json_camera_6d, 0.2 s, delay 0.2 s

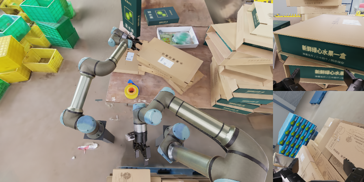R 28 395 687, 3 100 -1, -50 3 86, 88. L 44 -452 1262, 87 45 22, -31 83 -45, 87. Camera 1363, 0 -47 -88
{"right": {"position": [0.028, 0.395, 0.687], "rotation": [-0.864, 0.019, -0.503, -0.502, 0.026, 0.864], "gripper": 0.088}, "left": {"position": [0.044, -0.452, 1.262], "rotation": [0.390, -0.324, -0.862, -0.312, 0.834, -0.455], "gripper": 0.087}}

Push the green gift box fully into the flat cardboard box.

{"right": {"position": [0.036, 0.361, 0.640], "rotation": [-0.818, 0.046, -0.573, -0.575, -0.058, 0.816], "gripper": 0.087}, "left": {"position": [0.044, -0.452, 1.263], "rotation": [0.390, -0.323, -0.862, -0.313, 0.834, -0.454], "gripper": 0.088}}
